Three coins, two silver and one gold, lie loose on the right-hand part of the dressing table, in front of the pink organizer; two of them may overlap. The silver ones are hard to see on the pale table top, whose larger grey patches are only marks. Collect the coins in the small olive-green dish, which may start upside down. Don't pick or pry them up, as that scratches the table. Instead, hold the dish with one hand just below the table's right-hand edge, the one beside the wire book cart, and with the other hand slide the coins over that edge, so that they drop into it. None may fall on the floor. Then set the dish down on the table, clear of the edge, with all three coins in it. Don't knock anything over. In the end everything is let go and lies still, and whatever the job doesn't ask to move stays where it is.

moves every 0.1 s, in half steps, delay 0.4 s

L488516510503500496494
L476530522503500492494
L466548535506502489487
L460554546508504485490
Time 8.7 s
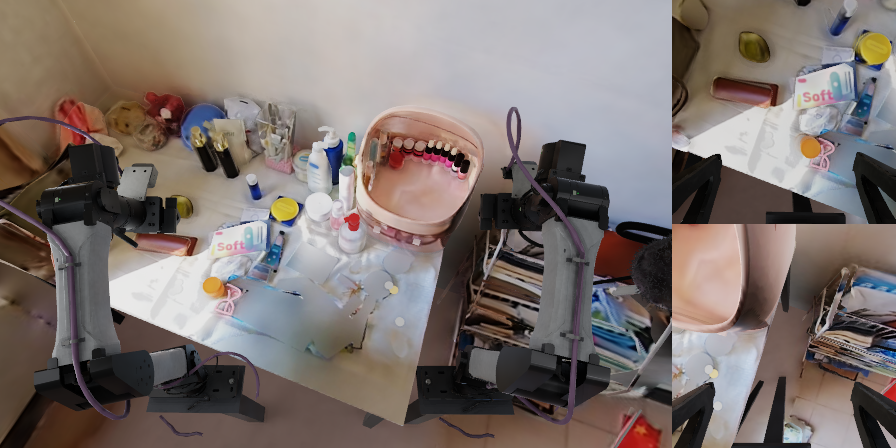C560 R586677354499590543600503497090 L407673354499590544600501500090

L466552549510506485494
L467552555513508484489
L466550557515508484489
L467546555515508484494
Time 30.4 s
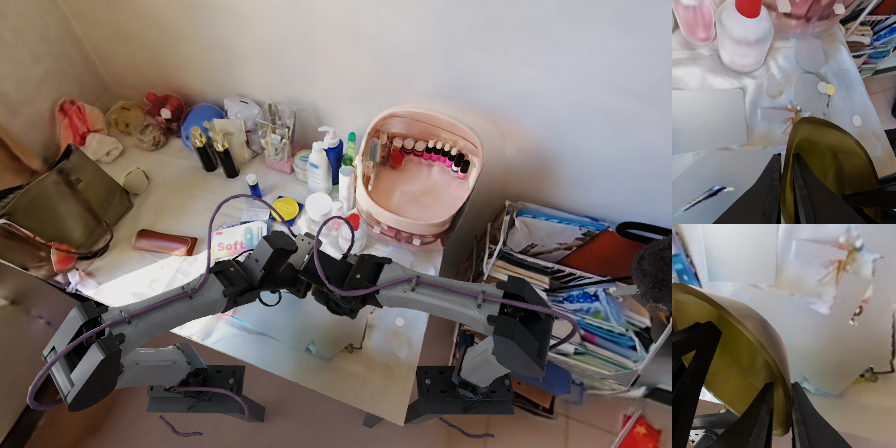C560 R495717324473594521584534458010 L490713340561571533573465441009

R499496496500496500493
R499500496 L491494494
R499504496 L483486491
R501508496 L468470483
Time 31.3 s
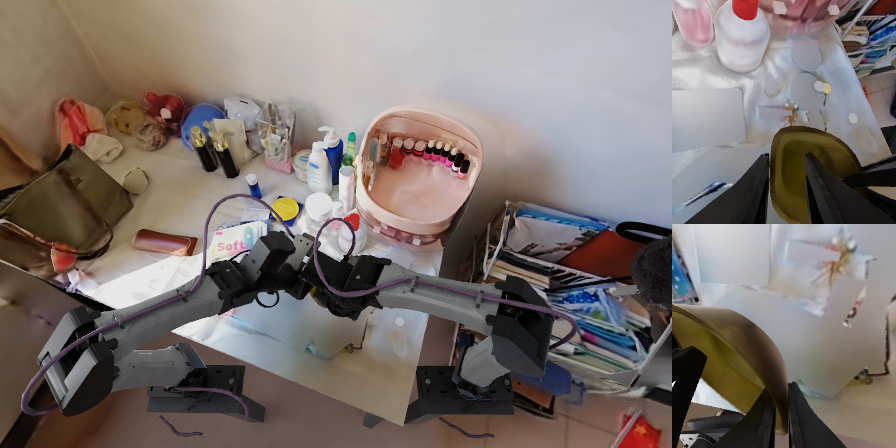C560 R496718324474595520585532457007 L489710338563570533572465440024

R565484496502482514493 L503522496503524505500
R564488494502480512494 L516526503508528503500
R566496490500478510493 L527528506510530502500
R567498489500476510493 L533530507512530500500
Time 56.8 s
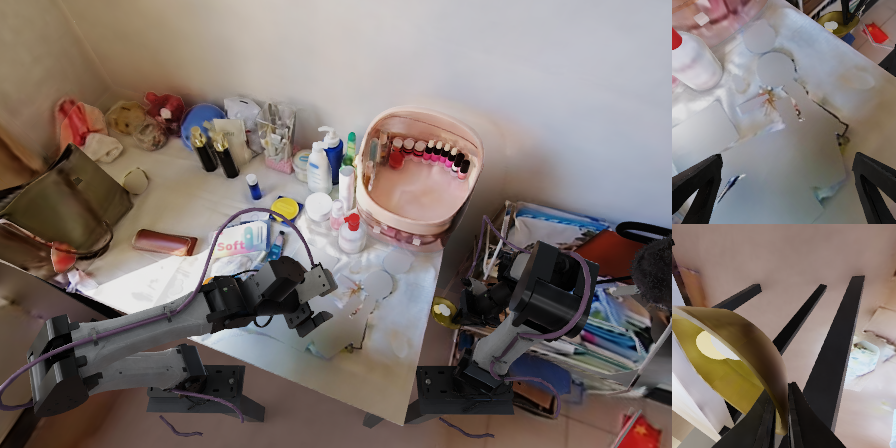C560 R575753320452586484587545480007 L491707323560575528542501409089

L489496490
L491496492
L491496492
L493496493
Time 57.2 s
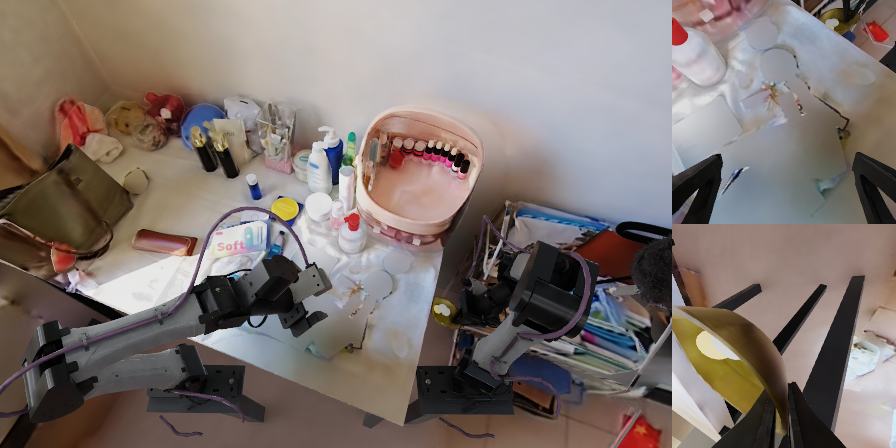C560 R575753320452586484587545480007 L489706323559575528542501409089

L493494493
L493494493
L493494493
L493494493
L493496493
L493494495
L494496497
L496500497
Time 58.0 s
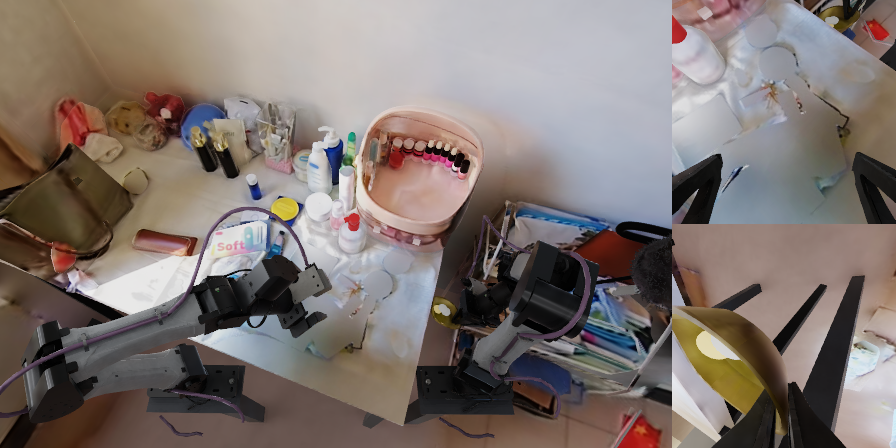C560 R575753320452586484587545480007 L488706322559576528542501409089

hold
hold
hold
hold
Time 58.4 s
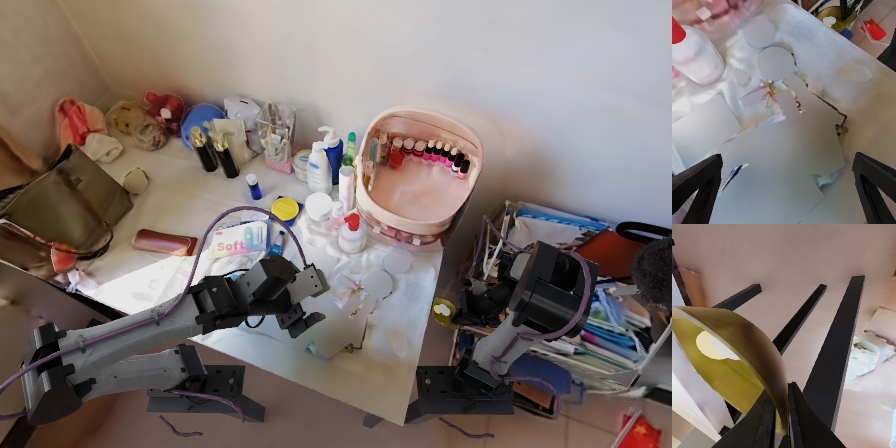C560 R575753320452586484587545480007 L488706322559576527541501409089

hold
R504492499
R511482496
R515462492
R518444489
R515424484501496496494
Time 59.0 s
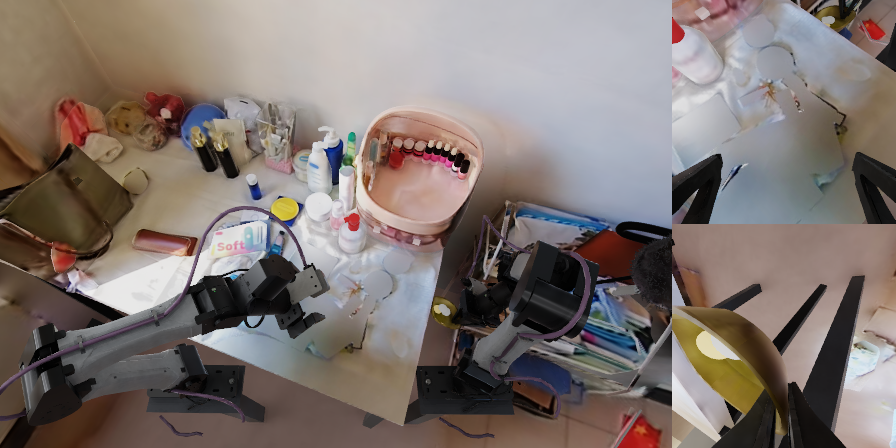C560 R575753320452586484587545480007 L488706322560576527540500409089

R510412475497494491494
R494416473495496491494
R480426472491498491494
R458454485491506492494
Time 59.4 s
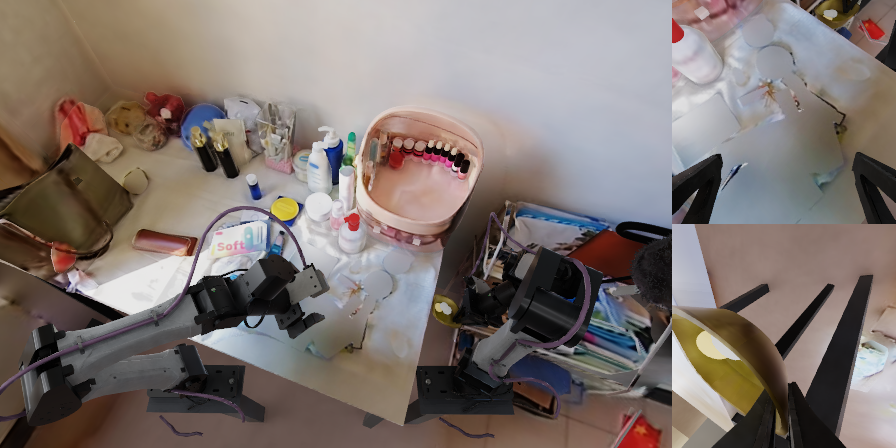C560 R575746320448585487585549479007 L488706322560576527540500408089

R441474499489512492494
R452490506491516492494
R449502512491520491494
R448510522496524489494
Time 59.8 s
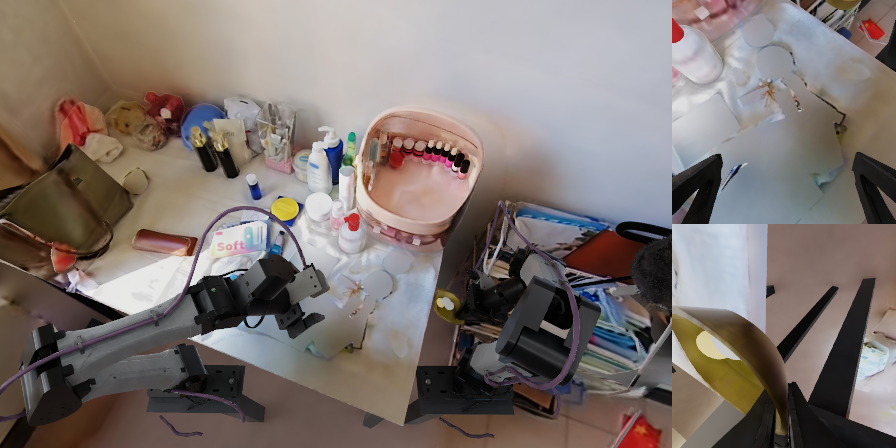C560 R570734318448585488585549481007 L488706322560576527540500408089

R452512531500522488494
R451512541504526488494
R447512550506530487494
R454512549506528487494
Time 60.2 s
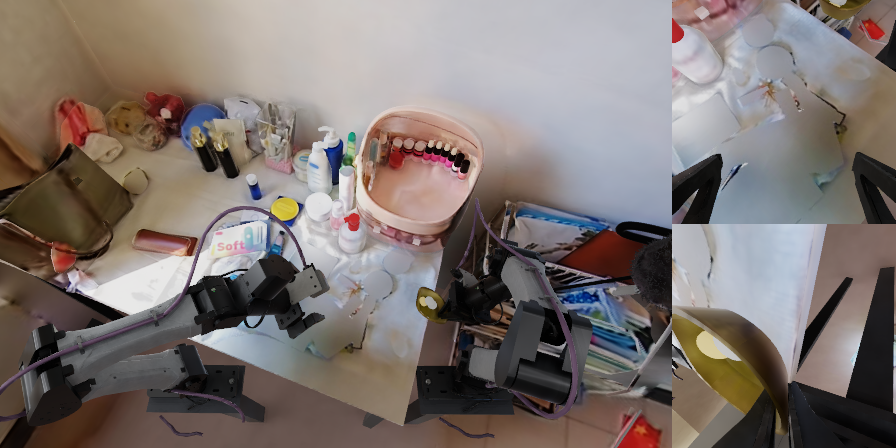C560 R559731317446583486583550477007 L488706322560576527540500408089

R457520552508528487494
R462530557510528487494
R477528553512522488494
R487536553514520488494
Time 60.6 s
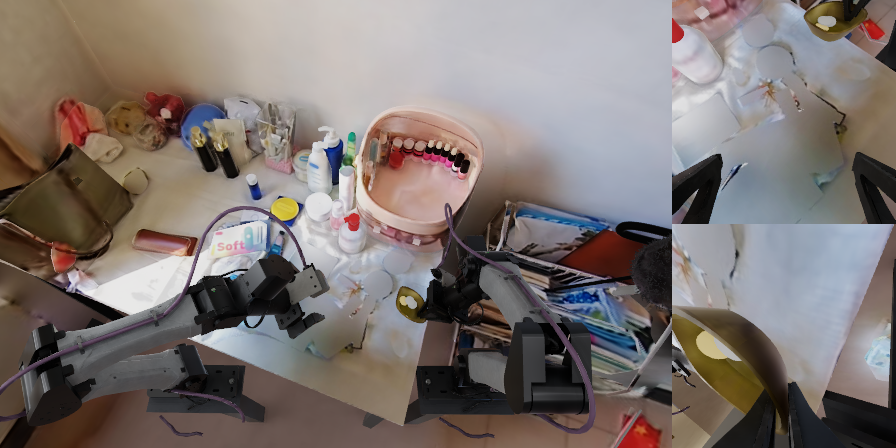C560 R546732318446583486582549471007 L488706322560576527540500408089

R498542552514516488494
R500546549514512488494
R503534547516508488494
R506528548518508489494
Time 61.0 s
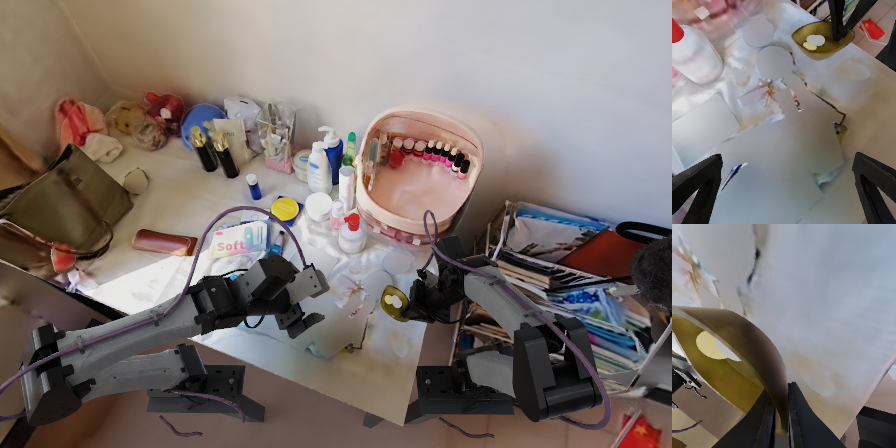C560 R539734319445583488580548465007 L488706322560576527540500408089

R509528544518506487494
R512528538516506486494
R512528536516506486494
R514528537516506486494
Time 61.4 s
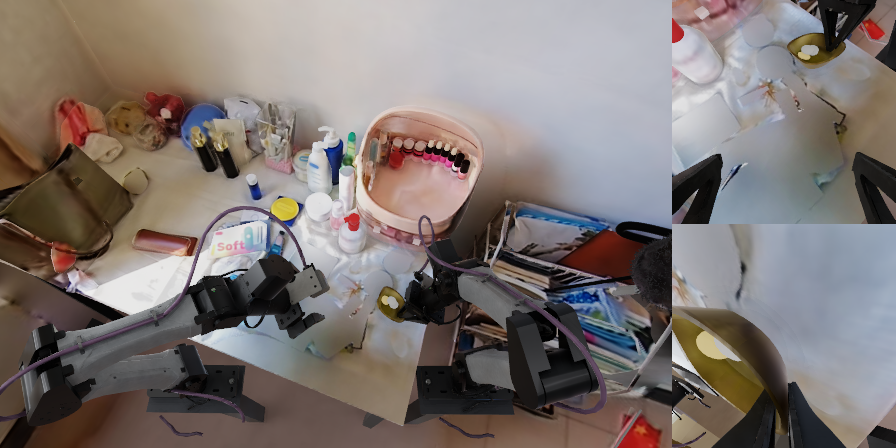C560 R537739321445583489579548461007 L488706322560576527540500408089

R514526537516504486494
R514526537514504486494
R514526537516504486494
R514522537516504486494
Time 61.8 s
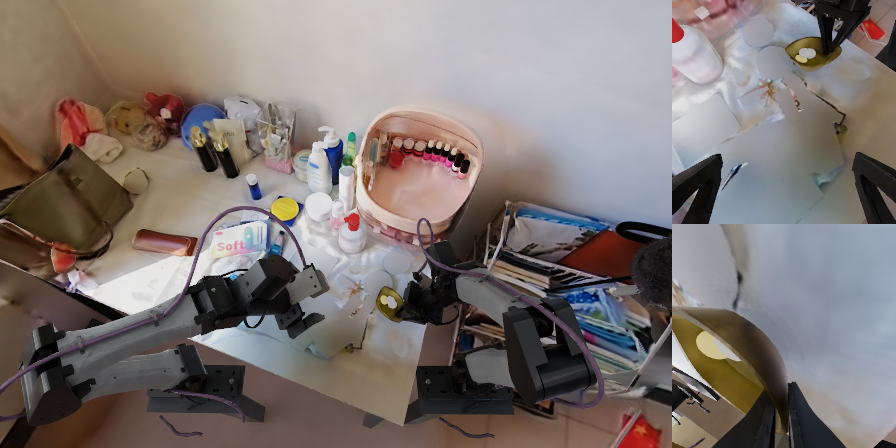C560 R537741321445583489579548461007 L488706322560576527540500408089

R515518535516504486494
R514514537516504486494
R515514535514504486494
R515514533514504486494
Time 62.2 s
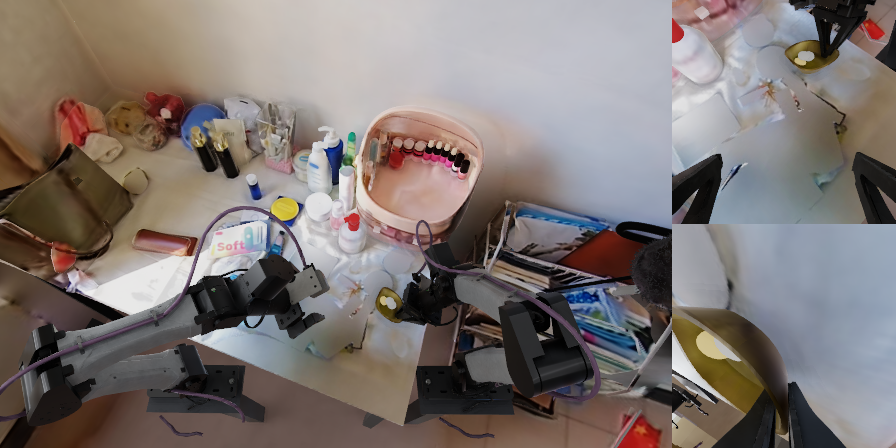C560 R537743321445583489579548461007 L488706322560576527540500408089

R515514533514504486494
R515514533514504486494
R517514531514504486494
R515514531512504486494
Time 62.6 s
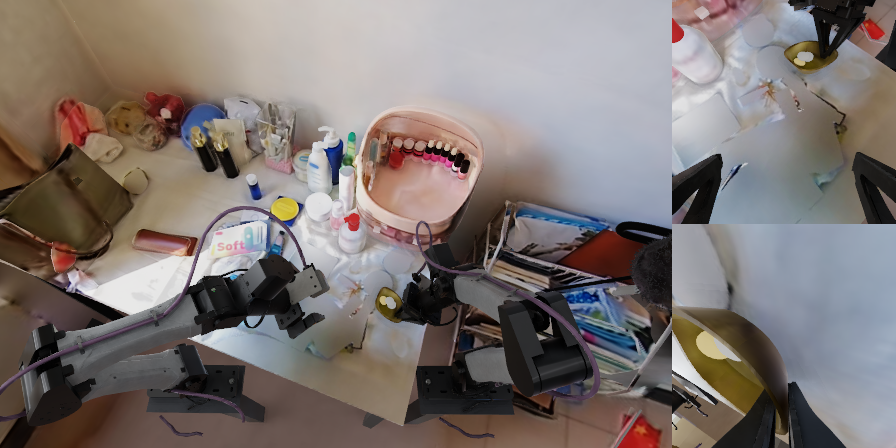C560 R537744322444582490578548461007 L488706322560576527540500408089

R515514531512504486494
R515514533514504486494
R517514533514504486494
R515514533514504486494
R515514531512504486494
R515514531512504486494
R515514531512504486494
R517514531512504486494
R517514531512504486494
R518512529512504486494
R518512527512504486494
R518512527512504486494
R518512527512504486494
R518512527512504486494
R518512527510504485494
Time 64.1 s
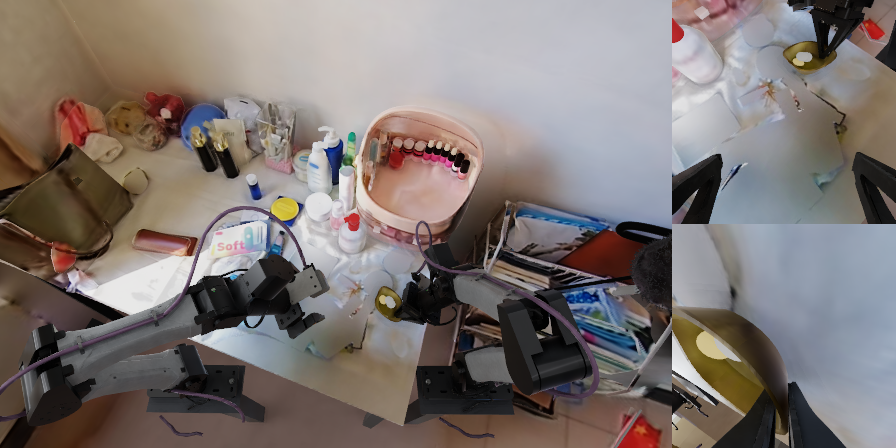C560 R537744322444582491578549462007 L488706322560576527540500408089

R518512525510504485494
R517512523510504485494
R517512521508504485494
R517512521508504485494
R517510519508504487494
R517510519508504487494
R516512517508504487494
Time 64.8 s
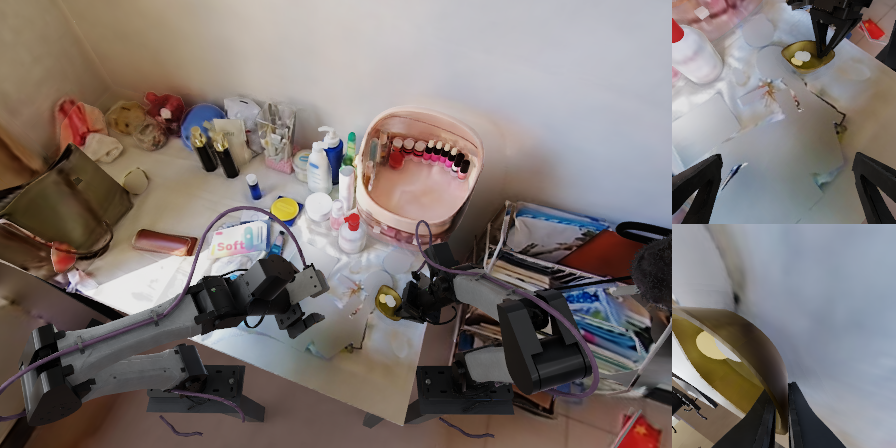C560 R537744323444583492579549463007 L488706322560576527540500408089

R514514512506504487494
R514516512506504487494
R515516508506504487494
R515516508506504487494
R515516507504504486494
R517516507504504486518
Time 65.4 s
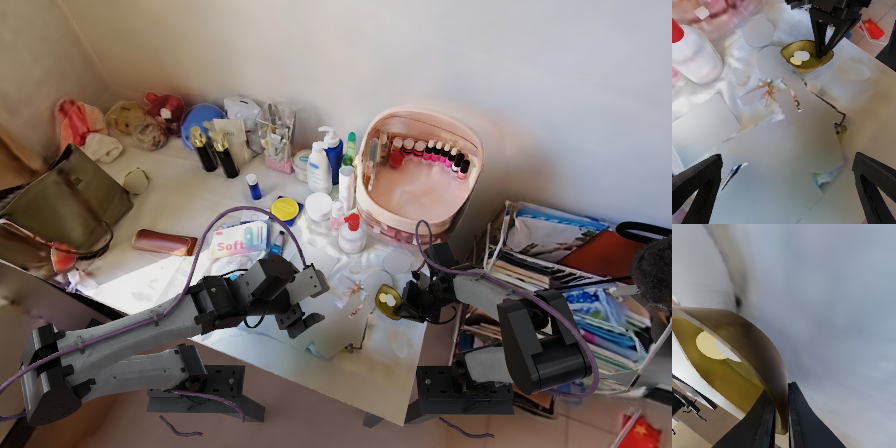C560 R537744323445583493579549463007 L488706322560576527540500408089

R517516507504504486518
R517514507504504486514
R517514509504504486500
R519514509505504485500
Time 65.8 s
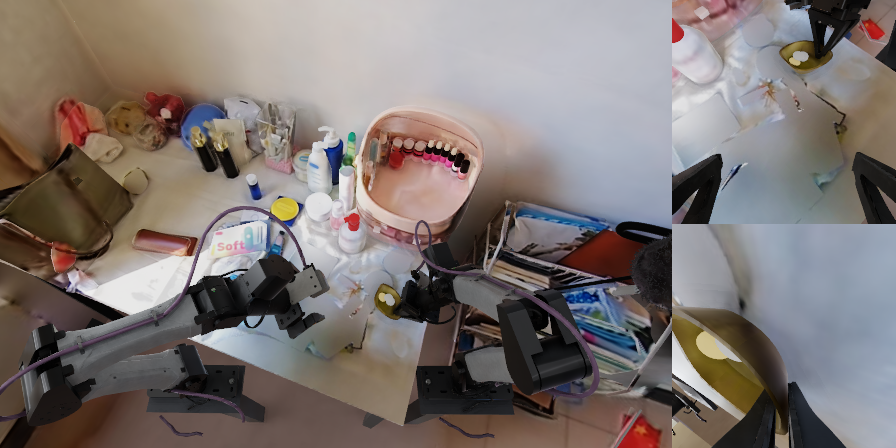C560 R536744324444583494578550463010 L488706322560576527540500408089

R519514509505504485500
R525502508505504485500
R533488507505502485500
R549460510507502485500
R558432516508502487500
R568406517510500489535
R574396506506496489535
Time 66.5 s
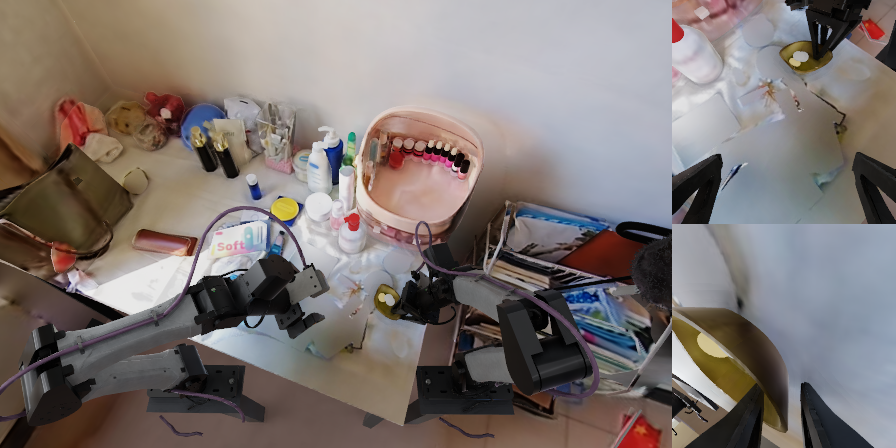C560 R537744323445583493578549462023 L488706322560576527540500408089

R575400490500494488540
R570406479498492489532
R547440475496490489520
R528470474495490491505
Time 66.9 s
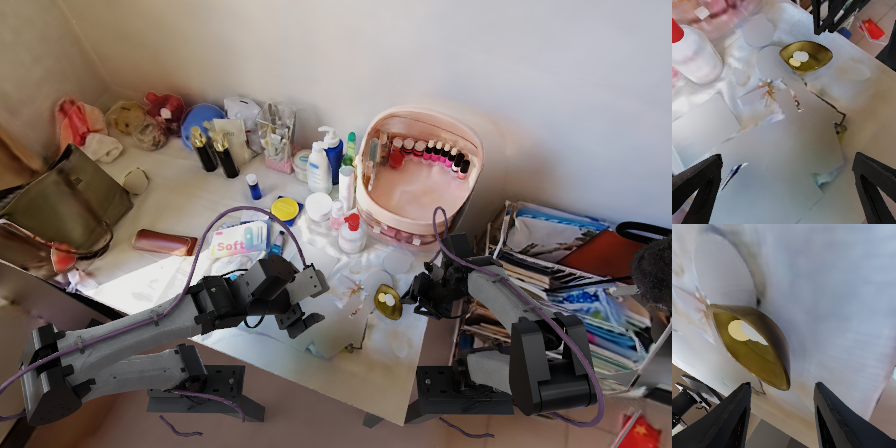C560 R543733327445583499577550461049 L488706322560576527540500408089

R516492478495490491500
R514496490500494490500
R514496498504496490500
R515496505506496491500
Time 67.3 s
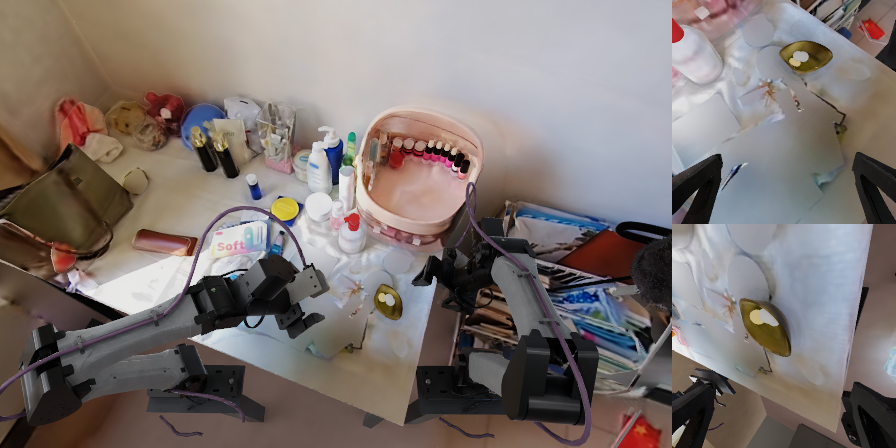C560 R552720327445584499577550460089 L488706322560576527540500408089

R515496507506498489500
R515498507506498489500
R515498507506498489500
R517496507506498489500
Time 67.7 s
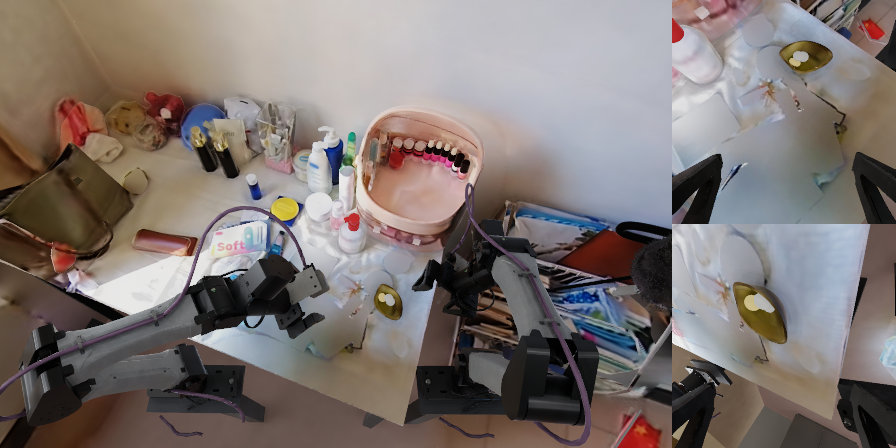C560 R552719324445583495578549461089 L488706322560576527540500408089

R515498507506498489500
R515498507506498489500
R517498509506498489500
R517496509506500489500
R517498509506498489500
R515498507506498489500
R515498508506498489500
R517498509506500489500
R517498509506500489500
R517498509506500489500
R517498509506498489500
R517498509506498489500
R515496508506498491500
R513496506506498491500
R513496506506498491500
R513496506506498491500
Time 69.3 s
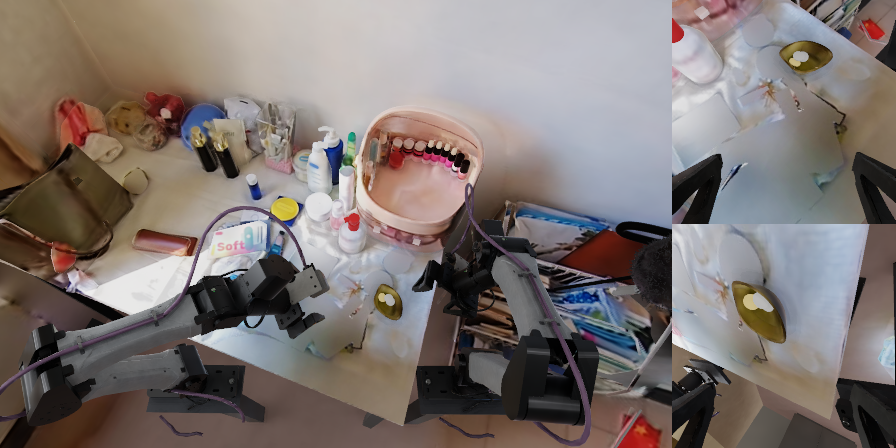C560 R552720324445584495578549462089 L488706322560576527540500408089

R513496506506498491500
R513496506505498493500
R509498506503500492500
R510498504503500494500
R510498504503500494500
R508498503503500494500
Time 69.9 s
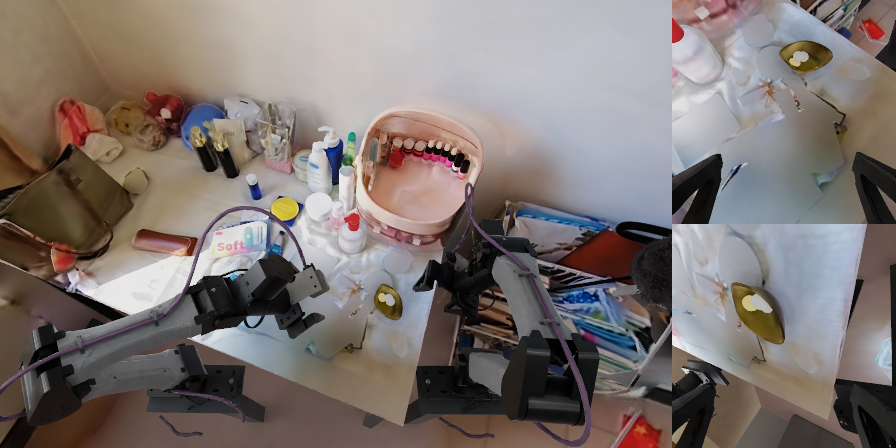C560 R552719324447584495579548463089 L488706322560576527540500408089

R508498503
R508498503
R508498503
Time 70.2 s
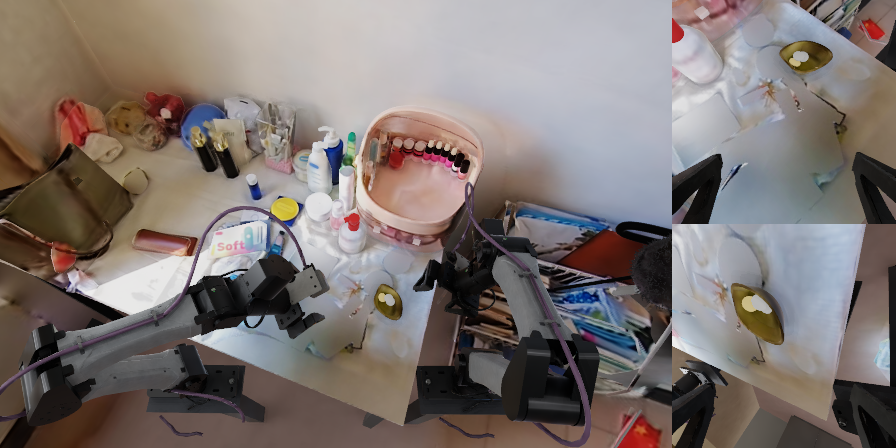C560 R553719324447585495580548463089 L488706322560576527540500408089

done
